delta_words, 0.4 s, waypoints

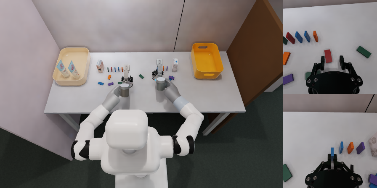R 119 1137 875, -2 51 86, 100 1 2, 6. L -119 1129 809, 0 55 83, 100 5 -4, 39. Camera 1184, -1 87 50, 100 1 0

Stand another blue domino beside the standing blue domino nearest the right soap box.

R left 2 down 6 away 11 tipaway 0 close 6 L left 4 down 10 away 5 tipnear 4 ccw 7 tipright 2 close 1
